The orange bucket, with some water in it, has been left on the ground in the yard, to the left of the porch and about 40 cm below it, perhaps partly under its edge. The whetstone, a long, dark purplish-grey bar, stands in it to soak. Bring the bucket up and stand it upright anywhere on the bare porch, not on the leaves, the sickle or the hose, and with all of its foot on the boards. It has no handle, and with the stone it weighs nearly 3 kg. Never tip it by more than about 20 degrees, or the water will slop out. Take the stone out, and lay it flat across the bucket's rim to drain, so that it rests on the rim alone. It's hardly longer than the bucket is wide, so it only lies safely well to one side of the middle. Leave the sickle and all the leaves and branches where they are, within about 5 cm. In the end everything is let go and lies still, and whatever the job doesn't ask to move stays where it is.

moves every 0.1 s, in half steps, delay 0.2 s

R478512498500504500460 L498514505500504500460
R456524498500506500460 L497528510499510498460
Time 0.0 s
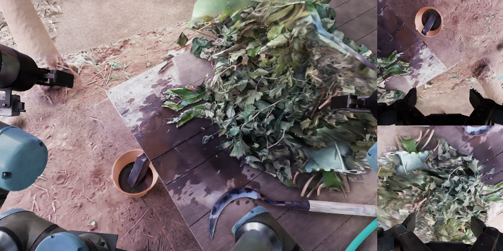C562 R601634336502588548400498507088 L421634350505588547400502507087

R421544496503512501460 L496552517499518496460
R403554495503516501470 L495566521499522496469
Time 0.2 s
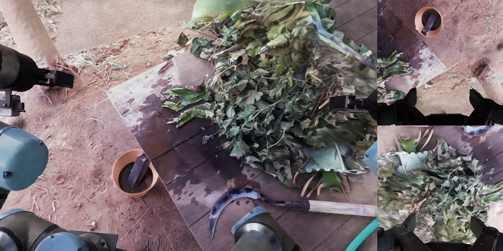C562 R598635335503588548400498509070 L421636350507588547401502510071

R381566491504520500486 L491582527499526496485
R372570490502520499493 L492588529499528496493
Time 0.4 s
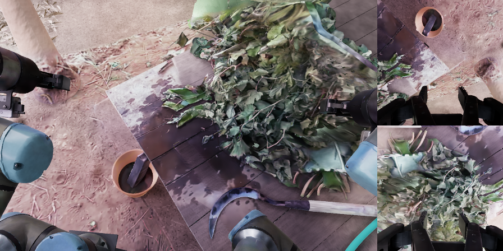C562 R589640335505587548401497514047 L421642352511588546401504517047

R365576490503520501500 L490594530498530494500
R363578491503522501500 L491594527498530494500
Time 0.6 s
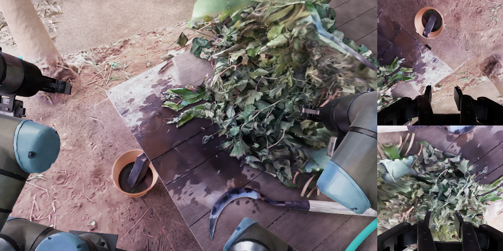C562 R578647334508587549402497521040 L420649355516588544403505525040

R365580490504522500500 L489594528498530494500
R365578490504522500500 L491592527498530494500
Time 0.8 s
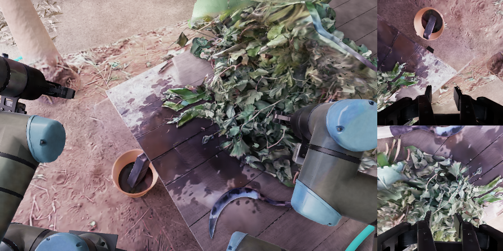C562 R565654333511587549404497527040 L419658358522588542406507534040

R365580490503522501500 L490594530498530494500
R365580490503522501500 L491594527498530494500
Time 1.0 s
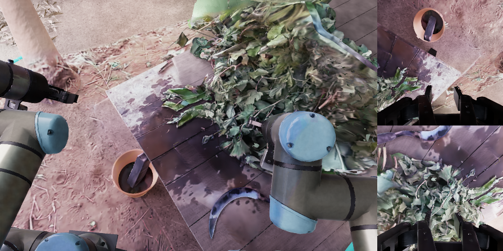C562 R553661332515586549406496534040 L418667360527588539410509543040

R367580489503522501500 L491594527498530494500
R367580489503524501500 L491592527500530494500
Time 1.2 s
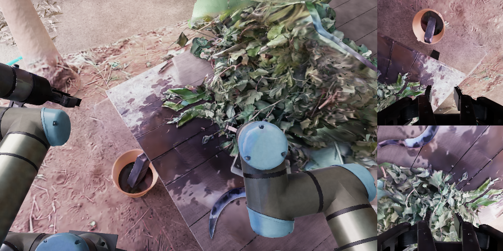C562 R540668332518585549409496541040 L417675363533588535415511552040

R366580492503524501500 L491594527500528494500
R367578494504524500500 L490594525499528496500
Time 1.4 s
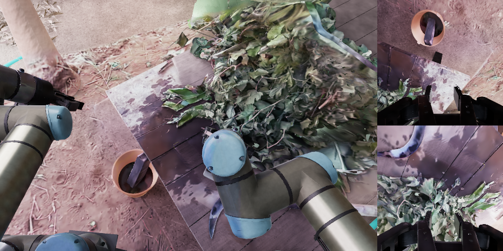C562 R528676330521585548412495547040 L416684365538587532421513560040

R367580494504524500500 L492594524499528496500
R367580494504526500500 L492594524498530494500
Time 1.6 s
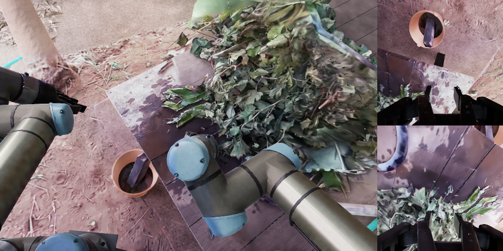C562 R516683330525585547416494554040 L415693368542587528426514566040

R370584492504526500500 L492594524500528494500
R371588494504528500500 L492596524498528494500
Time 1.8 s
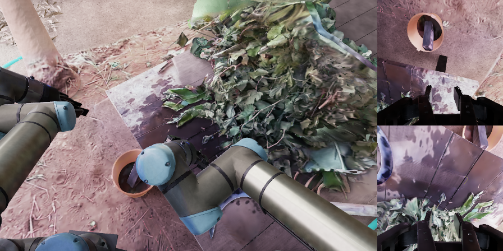C562 R507688329527584547419494559040 L415699369544586524431515571040

R374594495504528500500 L495600521499528496500
R377596498503528501500 L497602520498528494500
